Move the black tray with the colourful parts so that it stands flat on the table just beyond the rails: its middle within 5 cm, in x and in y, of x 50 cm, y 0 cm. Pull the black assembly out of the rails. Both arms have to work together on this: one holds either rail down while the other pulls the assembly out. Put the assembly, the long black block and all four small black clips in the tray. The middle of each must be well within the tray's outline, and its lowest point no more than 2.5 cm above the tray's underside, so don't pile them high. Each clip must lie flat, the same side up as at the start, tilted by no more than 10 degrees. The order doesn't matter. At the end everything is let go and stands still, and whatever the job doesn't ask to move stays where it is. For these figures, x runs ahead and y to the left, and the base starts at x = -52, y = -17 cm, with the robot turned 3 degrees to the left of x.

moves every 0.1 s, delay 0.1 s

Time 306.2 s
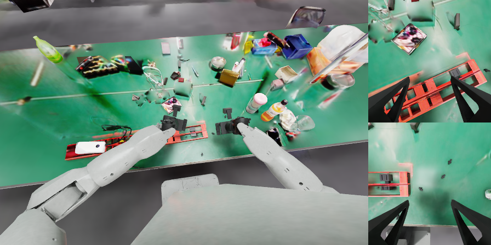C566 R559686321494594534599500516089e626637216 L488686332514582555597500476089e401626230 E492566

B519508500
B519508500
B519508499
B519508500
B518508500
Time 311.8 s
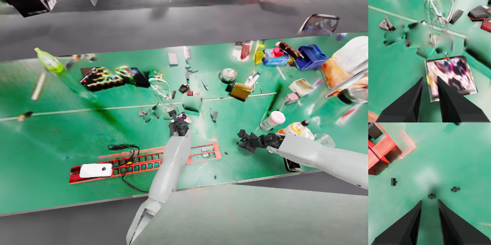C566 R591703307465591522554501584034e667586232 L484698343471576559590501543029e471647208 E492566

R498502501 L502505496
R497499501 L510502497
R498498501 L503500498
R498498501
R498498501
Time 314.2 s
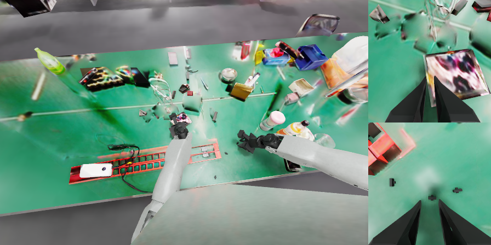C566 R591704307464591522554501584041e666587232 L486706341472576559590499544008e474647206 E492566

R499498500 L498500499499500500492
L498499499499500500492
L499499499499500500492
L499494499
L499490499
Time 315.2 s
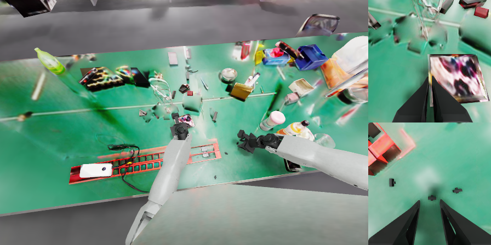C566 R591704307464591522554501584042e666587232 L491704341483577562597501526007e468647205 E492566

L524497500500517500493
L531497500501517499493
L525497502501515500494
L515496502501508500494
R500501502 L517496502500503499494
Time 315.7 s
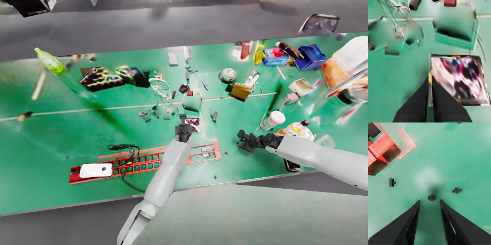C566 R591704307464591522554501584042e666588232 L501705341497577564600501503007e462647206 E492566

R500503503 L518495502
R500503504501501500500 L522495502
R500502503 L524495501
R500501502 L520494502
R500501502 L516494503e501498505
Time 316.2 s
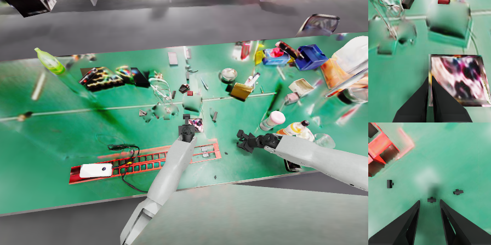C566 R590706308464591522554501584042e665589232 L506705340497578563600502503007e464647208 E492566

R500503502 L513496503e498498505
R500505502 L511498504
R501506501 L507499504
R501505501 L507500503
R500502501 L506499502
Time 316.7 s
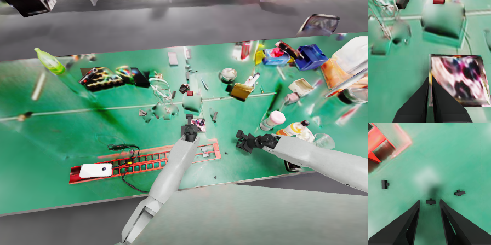C566 R590709308464591523554500584042e664591231 L509705340497577563600501503007e465647209 E492566

L505500501
R500498501 L505500501
R500498501 L505500501
L505500501
L505500501
L505500501
L504500501
L505500501
L505500501
L505500501
L504500500
L504500500
R500498500500501500472 L505500501501501499520
R500499499500501500472 L505499501501501499520
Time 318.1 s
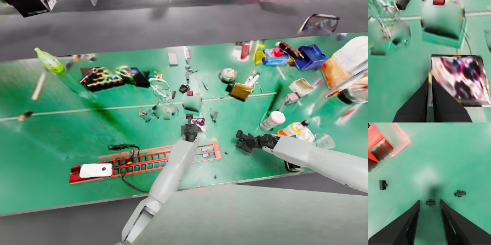C566 R590709309464591523554500584030e664592231 L510706341497577564600501503008e465647209 E492566

R500499499499500500484 L505499500500501499517
R500499499499500500495 L506499500
R501499500500501500495 L506499500
R500498500500501500495 L506499500
R500499499500500500505 L505499499
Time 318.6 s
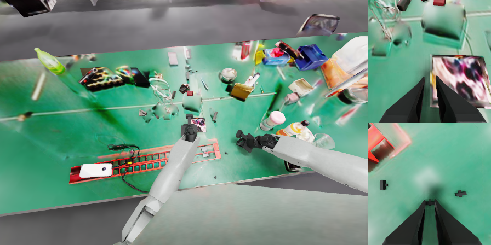C566 R590709309464591523555501584019e664591232 L509706341497577564600502503024e465647209 E492566

R501490501 L504491499
R500482500 L504482499
R498469501500503500500 L502470501500508500500
R499460503500506499500 L499462502501516501500
R487470507500506499500 L492467494502519502500
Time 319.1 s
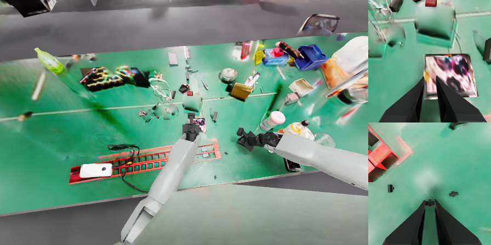C566 R589699311465590525559501581019e665589232 L516699338509579561599498488025e460647209 E492566

R476483512500505499500 L480472491503516504500
R476494510499504500500 L483482491502511503500
R471496512499505502500 L489488486501512502500e450489505
R469496517500506501500 L492490481501514502500e443485507
R474496517501505501500 L490489484502513502500e447484508
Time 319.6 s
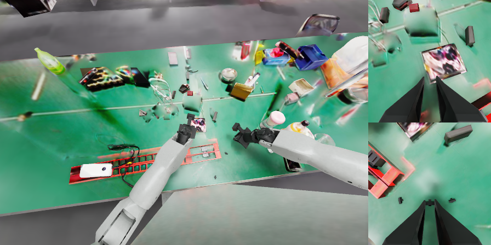C566 R579695316469591526566501576019e662594233 L513694330523579556593498464025e439644210 E492566

R470497516501504501500 L480491485502513504500e445481507
R471498517500505500500 L481491483502515503500
R475498515500505500500 L487491487502512502500
R470496516501505502500 L488491487503512502500
R470498516500505501500 L490491484502515502500
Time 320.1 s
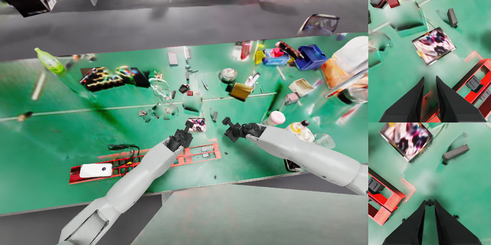C566 R566695323470591529571501570019e653607236 L507694320533580549583500444025e416636214 E492566

R475498515500504501500e483515514 L493491486502512501500e462477513
R470496516500505501500e481515517 L485492490503511503500e462474514
R472496520501506500500 L487490487503514502500
R477494521502505500500 L489489490503512501500
R469496515500504502500 L488491489503512502500
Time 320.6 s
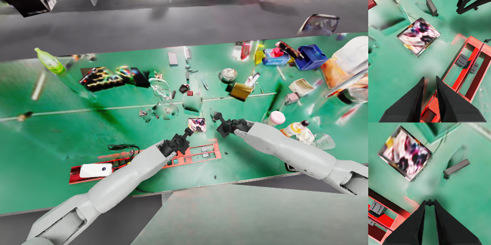C566 R554695332473590533577500563019e644616241 L504693309545581538566498425025e401626218 E492566

R469499514499505500500e476514518 L491492484503515502500
R474499514500504500500e482507520 L494491487502512501500
R472494519501504501500 L490491489503512501500
R473492525502506500500 L492491485503515501500e477476510
R475497517500505500500e480507519 L493493487502512501500
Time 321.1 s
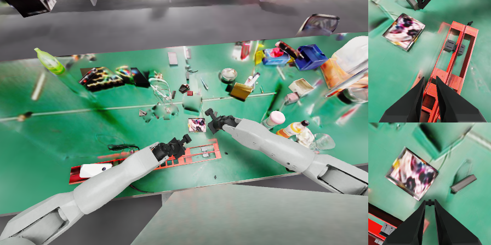C566 R543695340478591536583498556019e633623248 L502693297552582525546498411025e391618221 E492566

R467499510499504502500e480505522 L491491490503512501500
R472496517500504501500 L492490489504514500500
R482492526503506499500 L495491487502513500500
R477496515501504501500 L494495491502510501500
R479503507500503501500e488497520 L497496495503510501500
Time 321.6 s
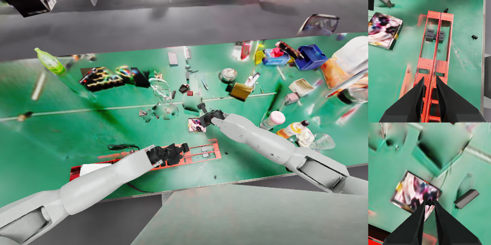C566 R530694347479590537587500550019e623627256 L498693289555583513526497404025e385610224 E492566

R483507505499503500500e493492523 L498496495503509500500
R490502510 L498496496503508500500
R497493521503504500500 L497496498503506500500
R497494512502503501500 L499495501502503500500
R496502501e503490513 L501497504
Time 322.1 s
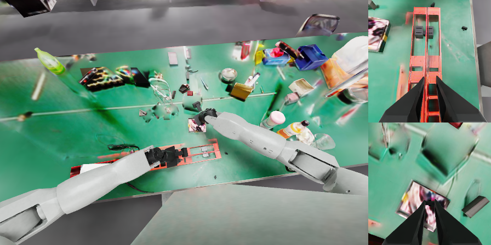C566 R525696351480590538589500546019e619627262 L497694285556583506515497401025e383608225 E492566

R498507496e507487515 L502501505
R503506502 L502503504
R508499514 L503502503
R504501507 L505500503503501499500
R501502500e503492508 L505498503503501499500
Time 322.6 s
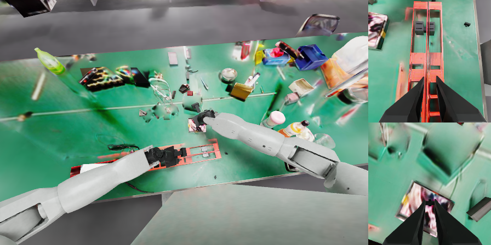C566 R524700349480591537589501546019e619625265 L496697285556583506515498401025e383608225 E492566

Re504492508 L504496503
R503498502 L504495503
R504494508 L504495503
R503496505 L503496502
R502498502 L502496501
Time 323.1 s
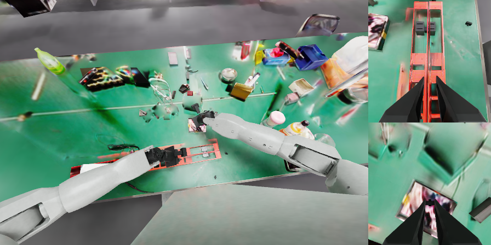C566 R523700348479591537588502547019e620624267 L496697286556583507514499401025e384609226 E492566

R502499501 L501497501
L501498501
hold
L500498501
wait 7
R502502501
R503504501500501500500
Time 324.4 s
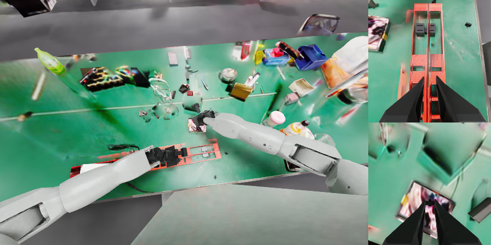C566 R524701349480591537589501546019e620623267 L497696286556582508514500401025e384609226 E492566

R504506502500502499500
R502503500e501494506
R499504499e501493508
R498503500
R500502505
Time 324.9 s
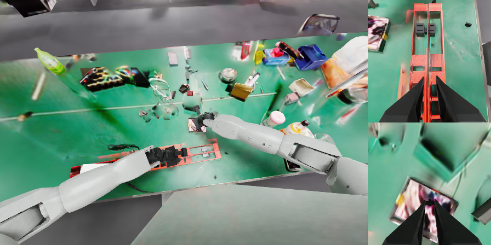C566 R525704348481591537589500545019e620623268 L497696286556582508514500401025e384609226 E492566

R500502503
hold
R497498498
R497498498
R497498499
R498499499
R498498499
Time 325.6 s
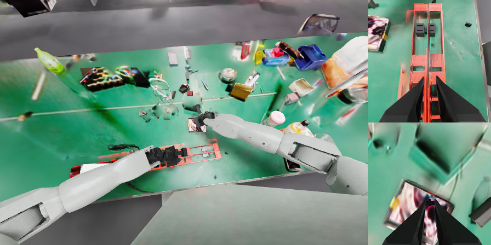C566 R526705350482591538590500544019e620622269 L497696286556582508514500401025e384609226 E492566

R499498499
hold
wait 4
R500499500500500500516
R500499500500500500516
R500498500500500500512
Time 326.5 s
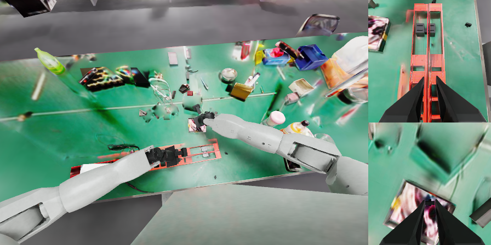C566 R526705350482591538590500544033e620622269 L497696286556582508514500401025e384609226 E492566

hold
hold
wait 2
R500491500
R500483500
R513473495500494500500
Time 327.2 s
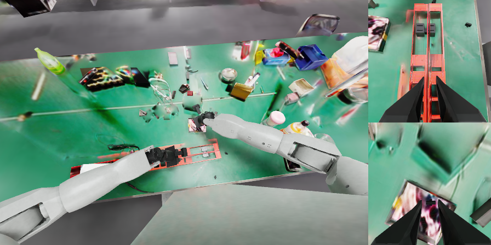C566 R525703349481591537589501545034e623620269 L497696286556582508514500401025e384609226 E492566

R530468491500487500500
R545479492500487499500e549459503
R550490495501490498500e545460502
R547494495502491498500
R530494499502494499500
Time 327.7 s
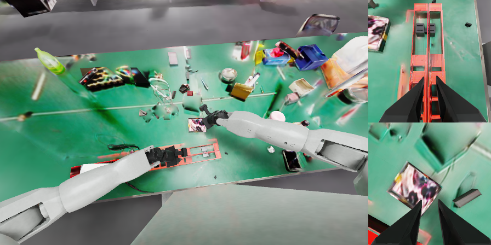C566 R541696343474591532579501561034e638608269 L497696286556582508514500401025e384609226 E492566

R526495495501494500500
R528496492500491500500
R537497489500490499500
R533497498501495498500
R531496498501495499500
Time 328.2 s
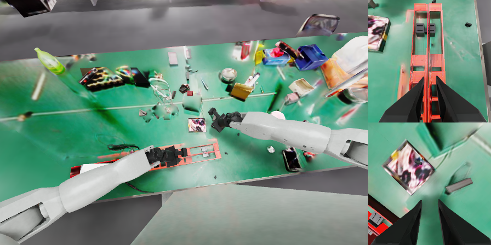C566 R555696338471591528570500571034e649598265 L497696286556582508514500401025e384609226 E492566

R530496493501492501500
R535496489501490500500
R532497495501495498500
R531496497501495499500
R529496493501491501500
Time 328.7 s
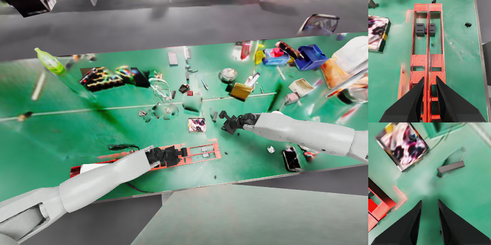C566 R567696334466591525560501580034e657589261 L497696286556582508514500401025e384609226 E492566

R536497490500490500500
R531498494500495498500
R530496497501495499500
R529496493501491501500
R534497490500490500500
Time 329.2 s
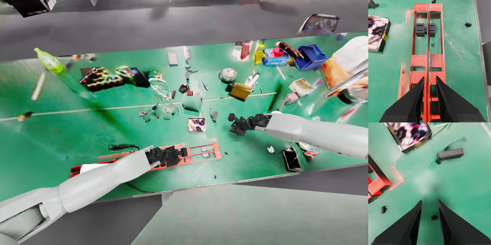C566 R579695328461590519546502589034e662582257 L497696286556582508514500401025e384609226 E492566

R531498494500495498500
R524503498501495499500
R517508498501493500500
R515510496500494500500
R514509497500495500500
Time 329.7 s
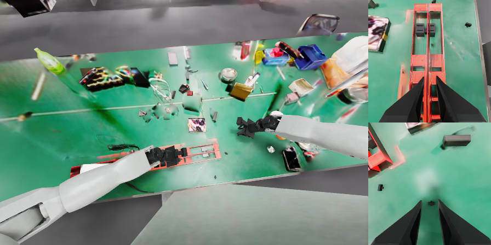C566 R591699325461591514536501593034e665578254 L497696286556582508514500401025e384609226 E492566

R510506498501496500500
R508505498500497500500
R504505498
R502506500
R499506500
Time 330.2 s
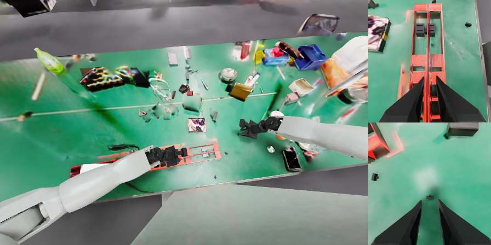C566 R595701325460591513532501595034e665578254 L497696286556582508514500401025e384609226 E492566

R498507499
R498506499
R499504498
R499501499
hold
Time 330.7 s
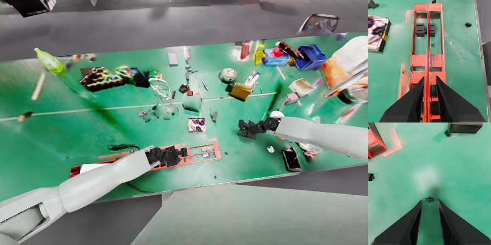C566 R594704325460591513532501595034e664580255 L497696286556582508514500401025e384609226 E492566

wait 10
R500503499500501500509
R501506499500502500509
R500508499500502500505
R499507499
R499506499500502500500
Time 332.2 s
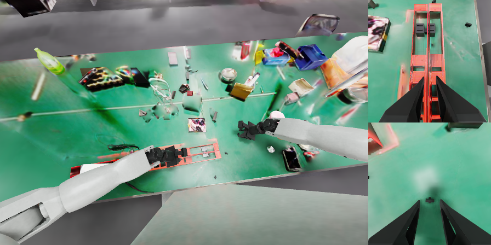C566 R595707325460591514533500594042e664581255 L497696286556582508514500401025e384609226 E492566

R500505500
R500504499500502500500
hold
hold
R500498500
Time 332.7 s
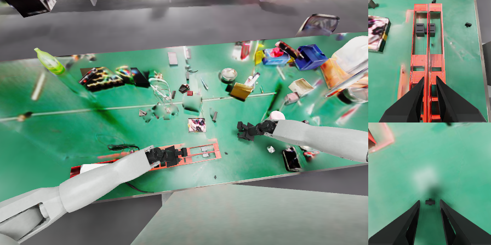C566 R595709324461591515536500593042e663583255 L497696286556582508514500401025e384609226 E492566

R500498500
R500498500
R500498500
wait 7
R500498500500500500472
R500498500500500500472
R500499500500500500484
R500499500500500500495
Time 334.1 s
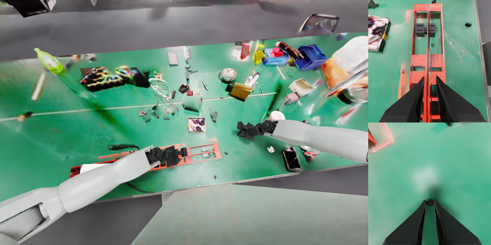C566 R595709324461591515536500593019e663582255 L497696286556582508514500401025e384609226 E492566

R500498500500500500495
R500498500500500500495
R500491500500500500505
R500483500
R493466503500506500500
R487454507500513500500
R474464511501512500500
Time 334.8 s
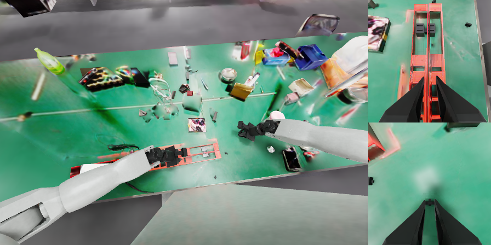C566 R592700324462591517544501590019e664580254 L497696286556582508514500401025e384609226 E492566

R467483511501509500500
R462497509500509500500
R470498504499505501500
R469499502499505501500
R469499507500508500500
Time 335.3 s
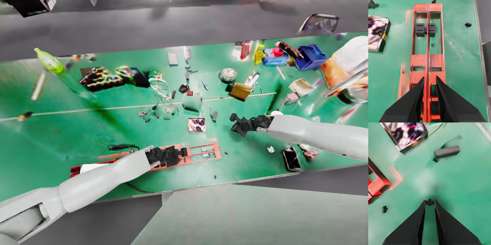C566 R578695329465591524557501583019e662583257 L497696286556582508514500401025e384609226 E492566

R464499510500509500500
R469499503499504501500e487520504
R469499502499505501500e486521503
R469502503499508500500
R463504503498509500500
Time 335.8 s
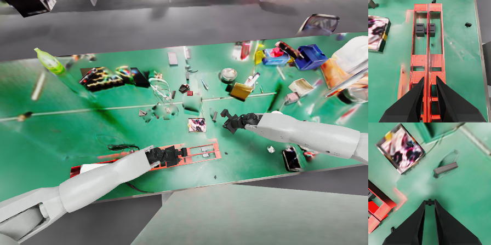C566 R565694335470591529568499573019e656592260 L497696286556582508514500401025e384609226 E492566

R468501502499504501500
R469498504500505501500
R470499507500508499500
R464500509500509500500
R467500502499504502500
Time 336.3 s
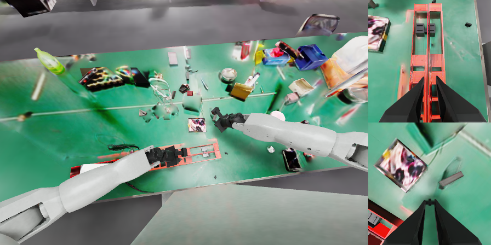C566 R551695339474591533578499563019e647602263 L497696286556582508514500401025e384609226 E492566

R469500502499505501500
R470499507500508499500
R463499510500509500500
R467499502499505502500e478512511
R470504501499505501500e477511511
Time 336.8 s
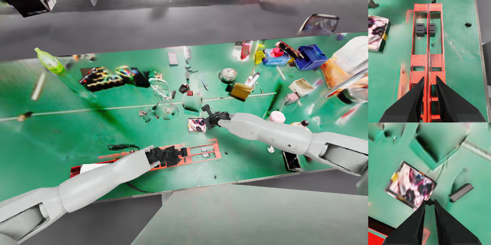C566 R534695341476591535584501554019e635612267 L497696286556582508514500401025e384609226 E492566

R476506507500507499500
R475503514502508500500
R471502506500506502500
R482502501500503501500
R494507500
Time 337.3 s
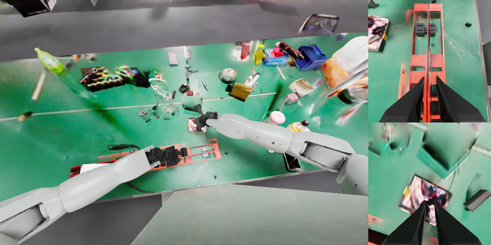C566 R524697344480591537589501545019e626618270 L497696286556582508514500401025e384609226 E492566

R501509500
R503510501e499497504
R500507499e499496505
R499505501
R499501507
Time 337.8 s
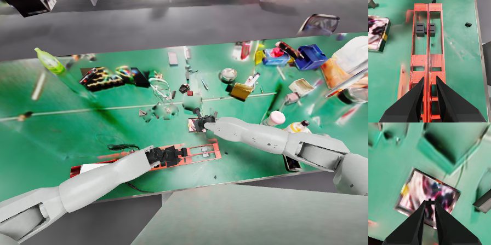C566 R526704342482591536589500545019e624619270 L497696286556582508514500401025e384609226 E492566

R499501506
R497502502
R498503502
R498501501
hold
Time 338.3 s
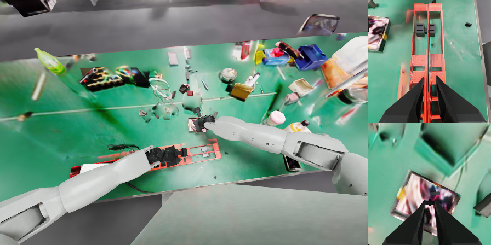C566 R526705344482591537590500544019e623619271 L497696286556582508514500401025e384609226 E492566

R498498501
R498498501
R498497501
R499497501
R499498501
hold
R500498501
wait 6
R500499500500500500516
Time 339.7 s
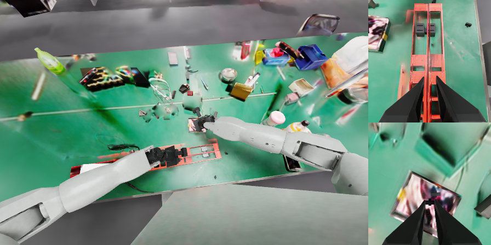C566 R525705344481591538590500545019e623619271 L497696286556582508514500401025e384609226 E492566

R500499500500500500516
R500498500500500500512
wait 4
R500491500
R500483500
R503474486499494500500
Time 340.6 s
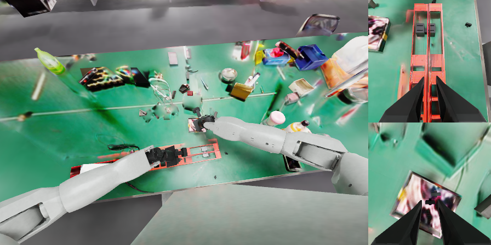C566 R525703343481591537589501545034e625618270 L497696286556582508514500401025e384609226 E492566

R509468475500488500500
R515479467500487499500
R518494464500489499500
R516500464500491499500
R514500463499491499500
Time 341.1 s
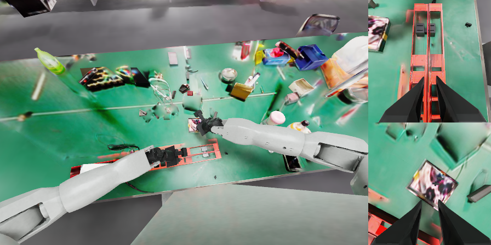C566 R529694330474590534579500561034e636611268 L497696286556582508514500401025e384609226 E492566

R512499461499490500500
R513500462499490499500
R514500463500491499500
R513500462500491500500
R512500462499491500500
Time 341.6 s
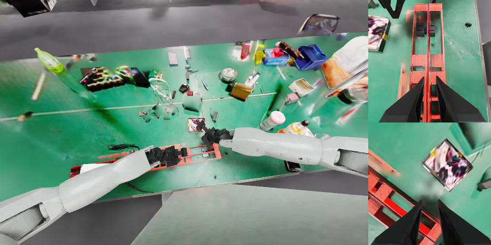C566 R533694312468590529568500574034e645605262 L497696286556582508514500401025e384609226 E492566

R513500462499491499500
R513499463500490499500
R512498463500490500500
R513499462499491500500
R513499463499491500500
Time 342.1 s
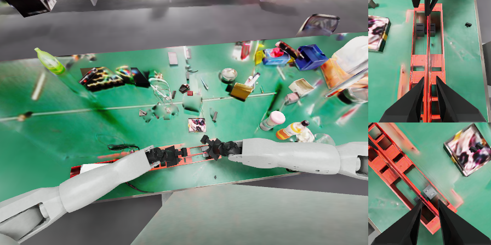C566 R538695294464590523554500584034e652599257 L497696286556582508514500401025e384609226 E492566

R512499463499491500500
R512499463500491500500
R512499462500491500500
R511499462499491499500
R512499462499491499500
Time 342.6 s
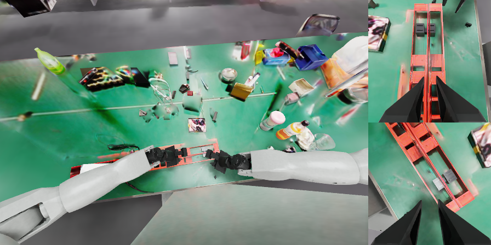C566 R542695276461590517539500592034e658594252 L497696286556582508514500401025e384609226 E492566

R511499463499490500500e511492478
R512499464499491500500e511493476
R510501472499494499500e508496480
R509509470497495499500
R506512479499494499500
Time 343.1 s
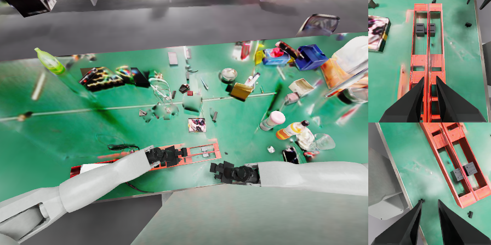C566 R546695261459591510527501596034e661592245 L497696286556582508514500401025e384609226 E492566

R504511486500494500500
R503509488500495500500
R502507490500496500500e500503490
R501505492e500503489
R502506493
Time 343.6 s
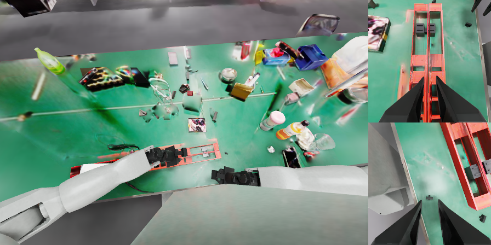C566 R547699260458590510519498598034e661593244 L497696286556582508514500401025e384609226 E492566

R502509488
R500508495
R499506499
R499505498
R499503498
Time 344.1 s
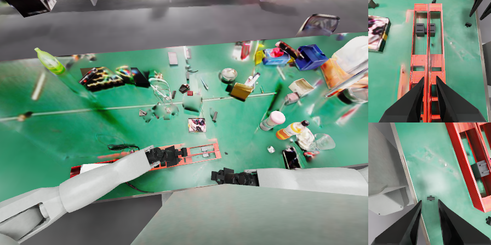C566 R547703257458591508519500598034e661594242 L497696286556582508514500401025e384609226 E492566

R499501497e500502494
R499499497e500501494
R501500495
R501500494
R501500497
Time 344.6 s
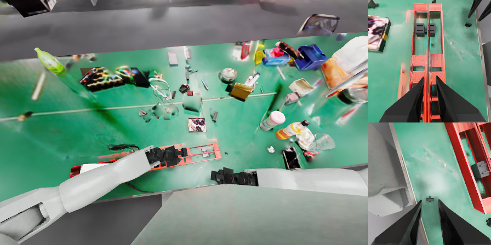C566 R547704257458590508519500598034e660595241 L497696286556582508514500401025e384609226 E492566

R500499499
hold
hold
hold
hold
